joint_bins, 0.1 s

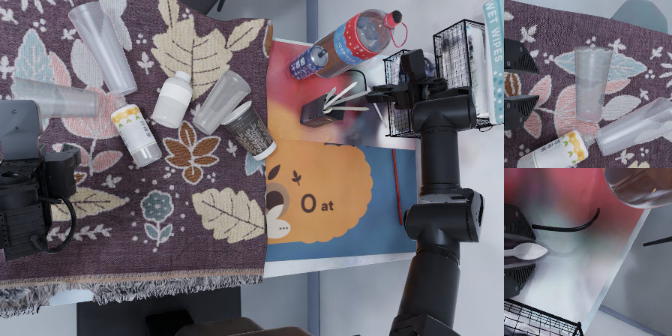R joints -62 -47 53 -37 -9 42 55, 581 -572 17, 27 0 -96, 45 -88 12, 30. L joints -128 90 -129 -136 148 34 70, 362 284 158, 31 2 -95, 7 -100 0, 27. Camera 299 195 859, 5 -39 -92, -2 -92 39

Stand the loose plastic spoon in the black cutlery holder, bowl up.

128 128 128 128 128 129 129 74 128 128 128 128 128 128 128 67
